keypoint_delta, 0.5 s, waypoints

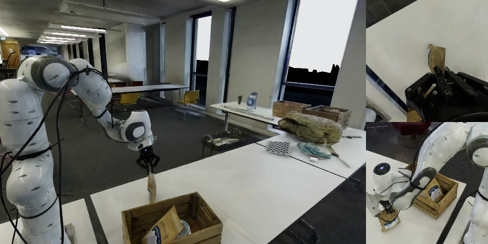R -157 560 940, 14 99 1, 98 -14 16, 11. Camera 724, 1 28 96, 100 -3 0

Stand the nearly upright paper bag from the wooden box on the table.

R505525504511498505489501501
